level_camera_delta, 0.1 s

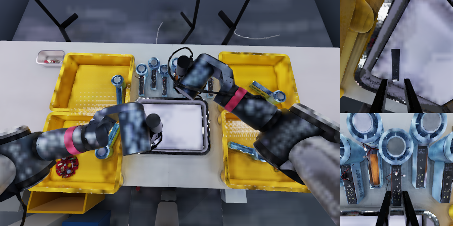R 81 577 289, 1 95 31, 100 0 -4, 19. L -91 576 60, 0 100 0, 85 0 52, 29. Camera 622, 0 96 28, 100 0 0

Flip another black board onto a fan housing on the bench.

R499502501500500500481 L501521498500500500501
